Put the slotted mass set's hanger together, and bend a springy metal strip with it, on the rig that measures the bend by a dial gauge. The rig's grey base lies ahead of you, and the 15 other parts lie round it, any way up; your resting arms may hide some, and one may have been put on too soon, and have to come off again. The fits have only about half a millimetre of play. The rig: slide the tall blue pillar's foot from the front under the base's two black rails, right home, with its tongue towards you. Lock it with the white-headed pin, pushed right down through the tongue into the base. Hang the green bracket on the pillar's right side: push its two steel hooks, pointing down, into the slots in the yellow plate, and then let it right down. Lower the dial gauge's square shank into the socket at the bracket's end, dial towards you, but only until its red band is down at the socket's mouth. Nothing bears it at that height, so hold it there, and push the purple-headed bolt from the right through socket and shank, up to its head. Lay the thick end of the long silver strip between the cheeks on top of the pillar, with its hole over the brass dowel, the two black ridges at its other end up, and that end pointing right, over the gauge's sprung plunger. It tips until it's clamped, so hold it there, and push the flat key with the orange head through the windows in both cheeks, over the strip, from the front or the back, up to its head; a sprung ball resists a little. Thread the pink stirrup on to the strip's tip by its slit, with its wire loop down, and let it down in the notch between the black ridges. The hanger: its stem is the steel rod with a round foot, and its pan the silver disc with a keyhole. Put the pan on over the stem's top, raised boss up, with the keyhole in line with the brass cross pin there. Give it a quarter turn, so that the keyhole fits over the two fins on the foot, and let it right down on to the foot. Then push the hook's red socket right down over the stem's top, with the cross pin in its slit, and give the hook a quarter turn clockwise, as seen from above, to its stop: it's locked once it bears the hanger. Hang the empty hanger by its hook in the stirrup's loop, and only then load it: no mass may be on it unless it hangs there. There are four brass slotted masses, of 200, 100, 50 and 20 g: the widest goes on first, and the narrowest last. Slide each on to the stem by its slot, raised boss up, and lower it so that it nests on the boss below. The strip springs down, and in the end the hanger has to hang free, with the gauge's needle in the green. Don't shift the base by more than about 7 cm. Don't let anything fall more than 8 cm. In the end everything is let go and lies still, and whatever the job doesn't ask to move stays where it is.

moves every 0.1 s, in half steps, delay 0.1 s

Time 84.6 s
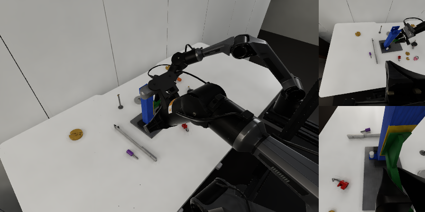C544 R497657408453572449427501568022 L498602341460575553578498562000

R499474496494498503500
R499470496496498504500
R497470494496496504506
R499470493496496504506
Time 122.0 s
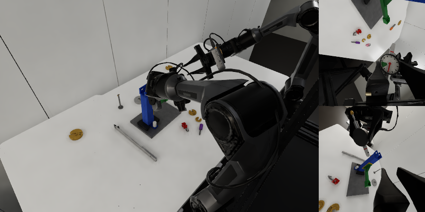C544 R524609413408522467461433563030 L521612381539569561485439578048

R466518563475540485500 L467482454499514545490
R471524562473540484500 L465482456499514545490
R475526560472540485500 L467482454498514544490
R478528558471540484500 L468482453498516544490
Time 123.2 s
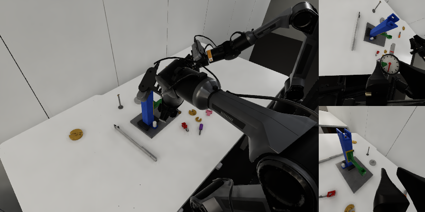C544 R520624436410542510501480598030 L508607358496586550548457577048

R505544531468534484500 L468484458501516547490
R508544526468534484500 L467482457501516547490
R509544524468534484500 L464482457499516548490
R511546520469534482500 L464482457499516548490
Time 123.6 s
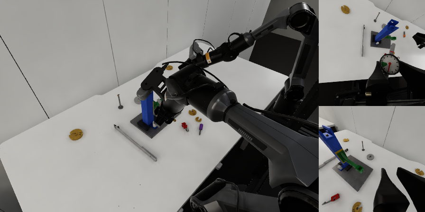C544 R522631441417552519519496598030 L504606350481585550564473572048

R514546517468532484500 L464482457499516548490
R517548512466532482500 L464482457499516548490
R515548507466532482500 L464480457499516548490
R517548503466532482500 L474484473501510535490
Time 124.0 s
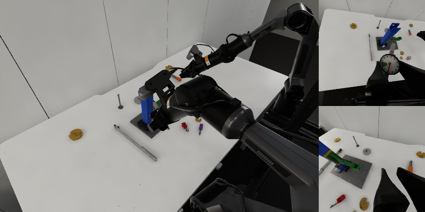C544 R526638443426563523537511592030 L500604343466579551576491565048

R518546499466532482500 L485488487502504520490
R521546493466530482500 L490490496504500510490
R520546489466530482500 L492490500506498506490
R522544485465530484500 L493490501506500506490
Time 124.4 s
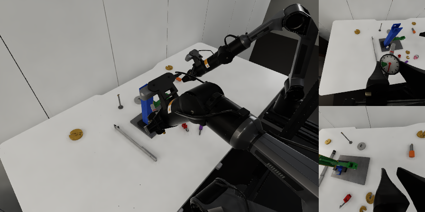C544 R530645442436574523555523581030 L498604341462577551578497563048

R522544482464530482500 L494490503506498506490
R522542476464528482500 L496492501
R522542471465526481500 L497496500
R522540465465526481500
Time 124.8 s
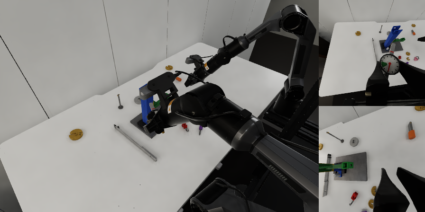C544 R535652439447583518570532564030 L497603341460575552577498563048

R520538464464526482500
R522536459464526482500
R522532457464526482500
R521530452462526481500
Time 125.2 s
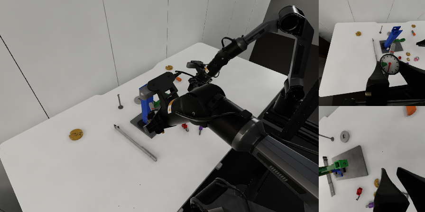C544 R540657433457590509582535545030 L497603341460575552577498564048

R519528448462526481500
R518524444462524481500
R517522442462524481500
R517518439459524481500
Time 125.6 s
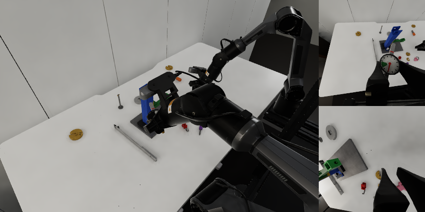C544 R544661426466594497591533524030 L497603341460575552577498563048

R515516438459524481500
R514512434459522481500
R513508432459522481500
R511504428458522479500
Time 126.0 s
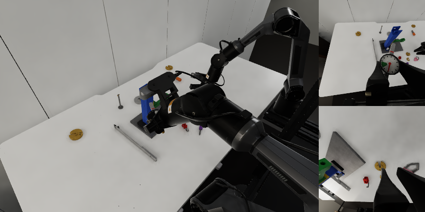C544 R546662417473595482596528504030 L497603341460575552577498563048

R508500428457522481500
R508496425457520481500
R506492425457520481500
R503486428458518482500
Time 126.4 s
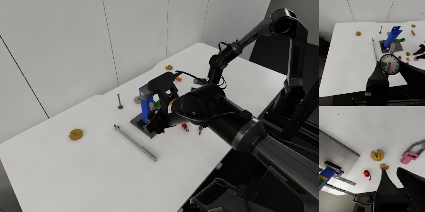C544 R548662407479591465597517485030 L497603341460575552577498563048

R500484434462516484500
R498486446469512488500
R497494453473508490500
R497500459478504491500
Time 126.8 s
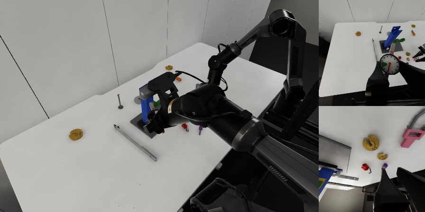C544 R549660399481586453596507474030 L497603341460575552577498563048

R498504463480502494500
R496502467483502494500
R496506473489500497500
R498510477490498498500
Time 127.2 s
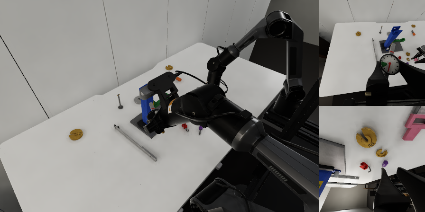C544 R548661396482584448595502470030 L497603341460575552577498563048

R498514480493496498500
R497514483494496500500
R497510486
R497506489
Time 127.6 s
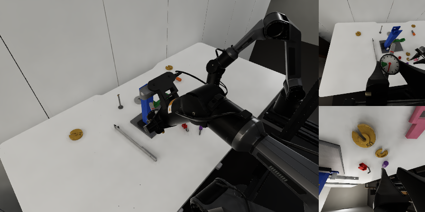C544 R548663395482583447595501470030 L497603341460575552577498563048

R499504490
R499502490
R500502489
R500502489
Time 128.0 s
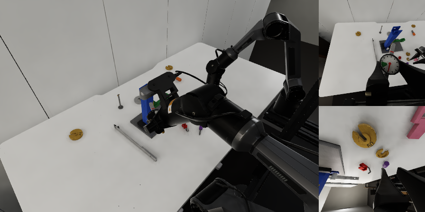C544 R548663395482583447595501470030 L497603341460575552577498563048

R500500492
R500500494
R500498494
R500498497
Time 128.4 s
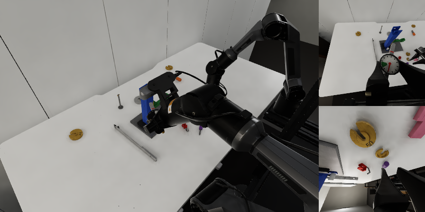C544 R548664394483582446596501471030 L497603341460575552577498563048

hold
hold
hold
hold
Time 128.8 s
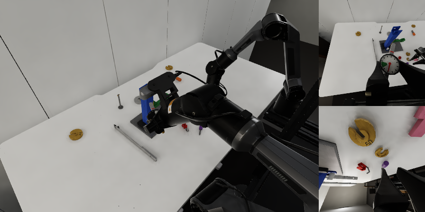C544 R548664393483582445596501472030 L497603341460575552577498563048

R496512493
R493522484500502500500
R492526483
R490526487
R494518494
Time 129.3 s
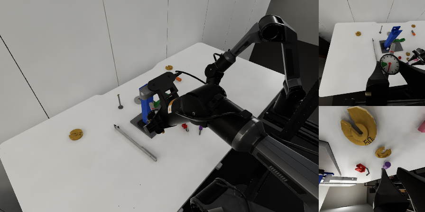C544 R547667390483581444596500471030 L497603341460575552577498563048

R496516496
R496516496
R497518494
R497514497
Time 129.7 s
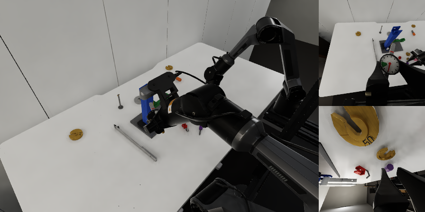C544 R546669389483581444596500471030 L497603341460575552577498563048

R497512497
R499512499
R497510500503502500495
R499508501503504500495
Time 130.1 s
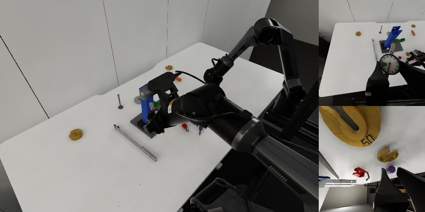C544 R546670388483581444596500471028 L497603341460575552577498563048

R500504503503502500493
R500504503503502500495
R501504504503502500493
R503506503503502500495
